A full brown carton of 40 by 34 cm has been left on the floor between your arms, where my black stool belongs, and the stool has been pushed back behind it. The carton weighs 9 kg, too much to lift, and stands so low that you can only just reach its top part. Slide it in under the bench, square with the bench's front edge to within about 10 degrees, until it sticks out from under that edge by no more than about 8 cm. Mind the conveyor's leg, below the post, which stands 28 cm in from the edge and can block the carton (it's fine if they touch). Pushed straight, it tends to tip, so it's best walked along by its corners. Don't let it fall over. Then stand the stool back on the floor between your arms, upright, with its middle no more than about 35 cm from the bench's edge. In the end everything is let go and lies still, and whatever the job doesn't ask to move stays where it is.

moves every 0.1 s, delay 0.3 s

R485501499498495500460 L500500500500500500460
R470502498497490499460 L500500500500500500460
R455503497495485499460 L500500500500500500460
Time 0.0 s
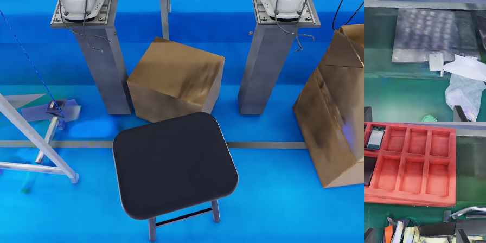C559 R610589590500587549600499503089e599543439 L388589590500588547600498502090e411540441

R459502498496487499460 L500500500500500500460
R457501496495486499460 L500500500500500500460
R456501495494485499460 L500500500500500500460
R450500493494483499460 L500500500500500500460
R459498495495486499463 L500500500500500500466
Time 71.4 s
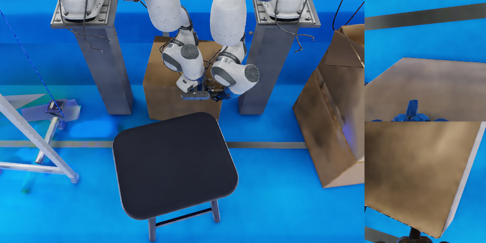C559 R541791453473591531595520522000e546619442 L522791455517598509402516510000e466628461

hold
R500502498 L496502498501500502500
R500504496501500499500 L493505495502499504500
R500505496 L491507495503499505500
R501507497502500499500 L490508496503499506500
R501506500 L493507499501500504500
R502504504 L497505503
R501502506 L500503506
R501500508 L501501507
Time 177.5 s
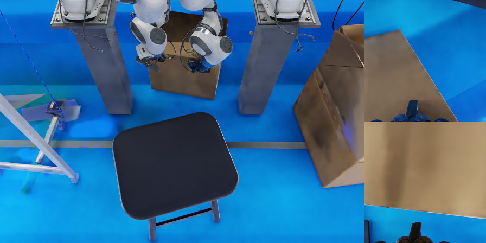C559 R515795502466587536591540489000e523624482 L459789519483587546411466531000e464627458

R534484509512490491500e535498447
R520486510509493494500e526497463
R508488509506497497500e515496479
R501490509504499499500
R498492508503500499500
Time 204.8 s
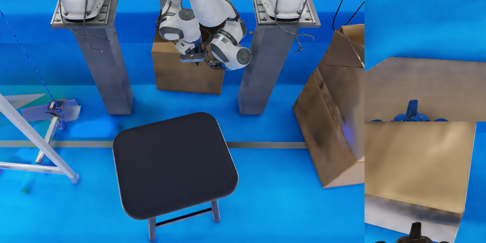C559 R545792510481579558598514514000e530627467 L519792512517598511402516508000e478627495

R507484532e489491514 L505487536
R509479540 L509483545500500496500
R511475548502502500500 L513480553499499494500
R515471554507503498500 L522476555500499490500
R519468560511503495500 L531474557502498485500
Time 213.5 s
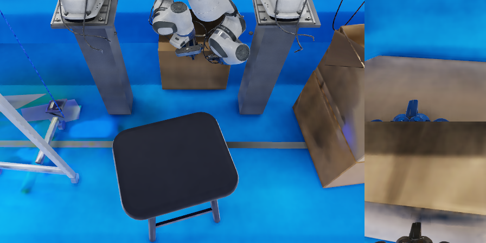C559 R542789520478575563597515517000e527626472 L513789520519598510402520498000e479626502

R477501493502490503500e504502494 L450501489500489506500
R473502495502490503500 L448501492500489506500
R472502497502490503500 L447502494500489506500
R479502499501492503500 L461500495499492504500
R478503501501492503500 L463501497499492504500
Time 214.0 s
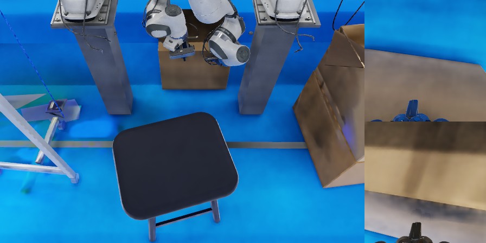C559 R537789517472573562596516524000e528626469 L500791519512598514402514488000e479626498

R477503503501491503500 L462502499499491504500
R474504505502490503500 L461503500499491504500
R474505507502489504500e501508505 L460504502499491504500
R476505507501491503500e500508508 L467503503499492503500
R480506507500493503500 L475502503499494502500
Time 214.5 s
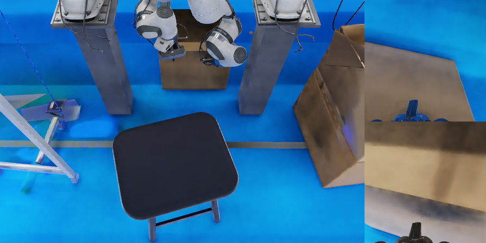C559 R530789517467572561594516531000e528626470 L485792520506599516403509480000e478627496

R486503511500496502500 L482499509499495502500
R490501515500497501500 L486496515499495502500
R493498515 L488494519499496502500
R494496515e490496518 L487491522499496502500
R494491520e488492520 L486487529499496502500
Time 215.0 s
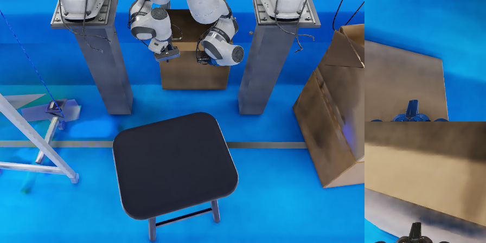C559 R523790520461570560591518538000e528628470 L478794519504599516403508476000e477629496

R493486526 L484483536499495502500
R492481533 L483479543500495503500
R491476539 L481475550501495503500
R489474544504502504500 L477473557504494505500
R487472549507502505500e487486520 L473471563506494507500
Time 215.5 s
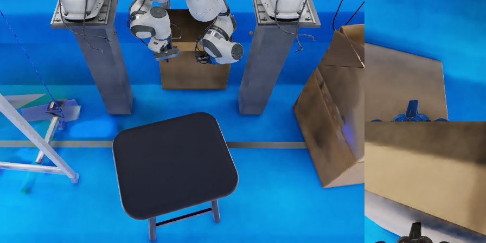C559 R522790521461572557590517540000e527627473 L478793519505599513403508477000e477629499

R500500500500500500500 L500500500500500500500
R500500500 L500500500
L504504497
L504504497
L504503497
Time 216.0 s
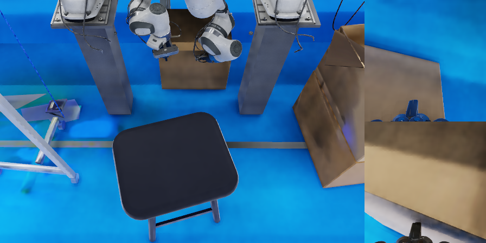C559 R521789521461573556590517540000e526625475 L477791519504599511403507477000e478627503

Re503501494 L502503497
Re503500493 L501502497
L500502497
L500502497
R489500500503497499500 L497502496500496501500
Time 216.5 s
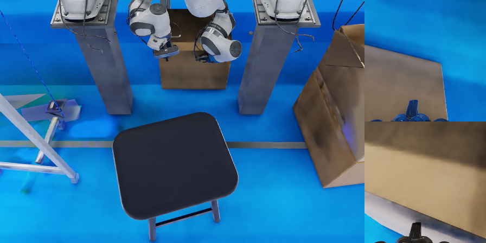C559 R521789521462573556590516540000e525625476 L478792519505599512403507477000e478627502

R480501499506494498500 L494503496501491501500
R471501499509492497500 L491503497501487501500
R468503500510492496500 L488504497501485501500
R468505500509493496500 L487504498501486501500
R470507500508494495500 L487504499500487501500
R480506506506496496500 L490502506500491501500
R490504512503498497500 L493500513500494501500
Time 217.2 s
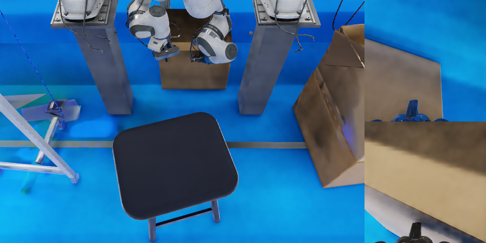C559 R513788521459570559587512548000e526626475 L476792519504599514406509468000e478628500

R499501516 L495498517500496501500
R501498519e502502496 L495497521500496501500
R502495523e502500496 L496495525500496501500
R502493527 L496494529500496501500
R502490531 L496493533500496501500
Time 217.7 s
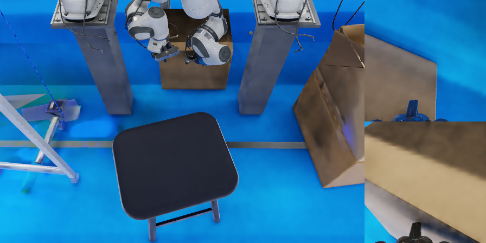C559 R506789521457568560585507552000e526627475 L475793518503599514408509462000e477629500

R502487535503502500500 L496492537500496501500
R502484541505502500500 L496491540500496501500
R502480546507503501500 L496490543500495501500
R501476550511503502500 L493489545501495502500
R499472554514503503500 L490488546503495502500
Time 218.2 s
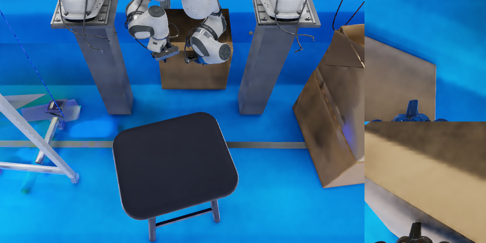C559 R506789521457570558584506554000e526626473 L475793518503599512407508463000e478628502

R497470556516503504500 L486487551507495503500
R496468558518504506500 L483486555510495503500
R495468560518504507500 L479485559512496504500
R495468560518504507500 L476484562515496505500
R500500500500500500500 L500500500500500500500
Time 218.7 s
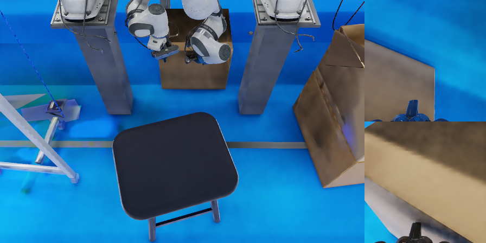C559 R506788521457568559583505555000e527626472 L474792518503599510408507462000e478628505

R500500500500500500500 L500500500500500500500
R501501500 L505502495
R501501500 L504502495
R501501500 L503502495
R501501500 L501501495
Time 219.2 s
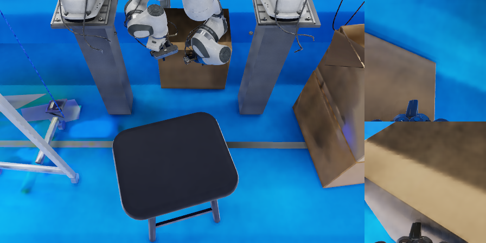C559 R504786522455565561583506555000e527626471 L473792520502599514408508463000e478628501

R501501500 L500501495
R501501500 L499501495
R502501500 L499501495
R501501500 L499501497
hold
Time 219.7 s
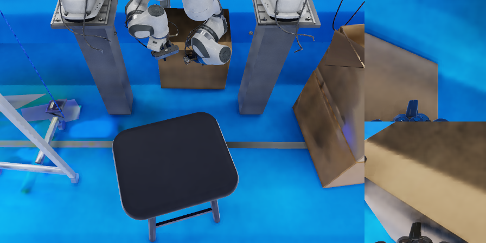C559 R504786522455565561583506555000e527626471 L474792520503599514408508463000e478628501

hold
hold
hold
hold
hold
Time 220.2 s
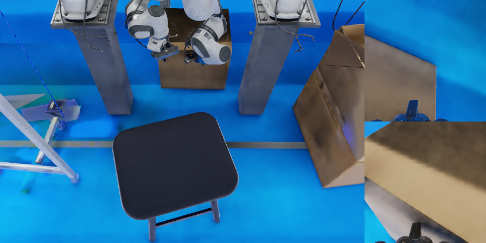C559 R504786522455565561583505556000e527626471 L474792519503599513408508462000e478628502

hold
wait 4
R501504499498499500500 L498498501500496501500
R501507498496497499500 L495496502500492501500
R502510499495497499500 L494494503500489501500
R503512500495497499500 L493492504500487501500
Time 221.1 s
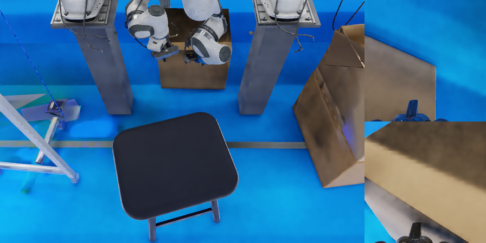C559 R504787522455566561583506555000e527626471 L474793519502599513408507462000e478628503

R503508506496498500500 L493490509500490501500
R502504510 L494489513500493501500
R500499514 L494486517501495502500
R500494518 L494485521501497502500
R500490522 L494483525502498501500
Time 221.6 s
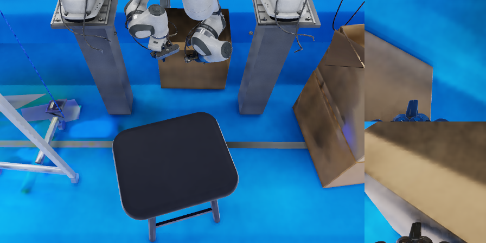C559 R505789522453569555581508558000e527627472 L473792519501599512412506454000e478627505

R500486526 L494481529502498501500
R501483531503502499500 L494480532503498501500
R501479536504502499500e488486513 L494480535503499501500e505483514
R503477541507503497500e487484514 L493480536503499501500
R500500500500500500500 L500500500500500500500
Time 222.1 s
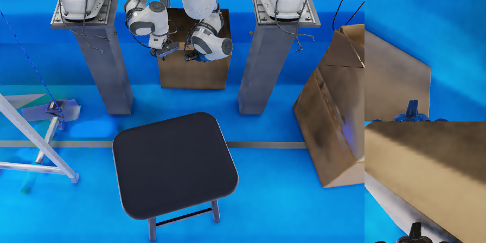C559 R505789522452571551580510560000e527627472 L472790520500600510413505451000e479625508

R500500500
hold
hold
hold
Re501501498
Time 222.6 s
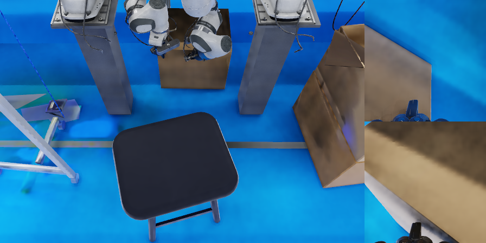C559 R504788522453573550579509560000e526625473 L472789522500600509414504450000e479623511

Re502501497
hold
hold
hold
hold
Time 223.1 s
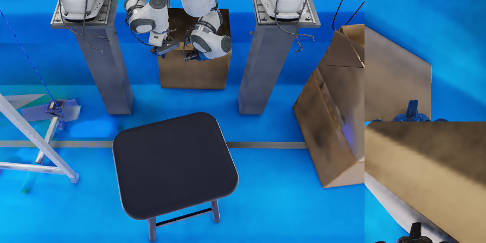C559 R504788522453573550579510560000e526625473 L472789522500600509413504450000e479624511

hold
hold
R506499500501500502500 L499503499501508501500
R512497499502500505500 L499506498502516502500
R518496499503500507500 L498508499504523503500
R524495499503501509500 L497510502504527504500
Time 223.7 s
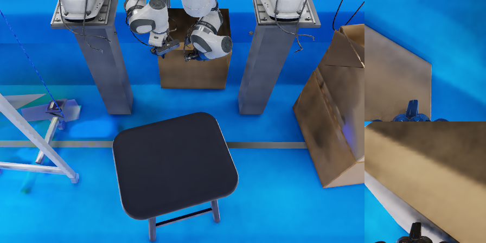C559 R504788522453572550579510560000e527626473 L472789522500600510413504451000e479624510

R526494500502501508500e506505492 L497512501504526504500
R525493500502501508500e504504496 L497514502503523504500
R516493506500502505500 L498509510502515502500
R508493512499502503500 L499503517501509501500
R501493515499503502500 L499498521500505501500
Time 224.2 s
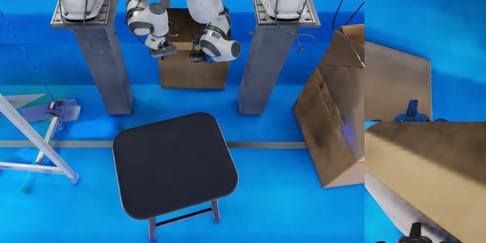C559 R511788522446566553577513562000e529629469 L471791520499599514403502475000e479626502

R499492519499502501500 L500494521
R499491523e488493519 L499492522
R498490526e486492522 L499490526
R498489531500503500500 L499488530
R498488535501505500500 L499485534
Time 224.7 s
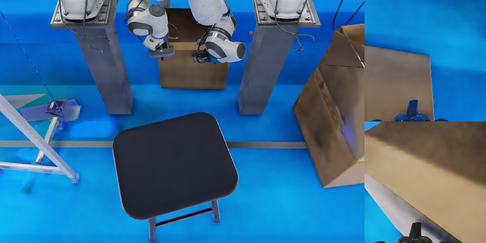C559 R513788522444564553577515562000e530629469 L471793522499599515401501486000e478628499

R499487540503505499500 L499484537
R500486545506505497500 L499482541
R501484550510505495500e486492525 L497481543503498500500
R502481554515505493500e486492523 L495480545505497500500
R500479556516506495500 L492478549508497500500
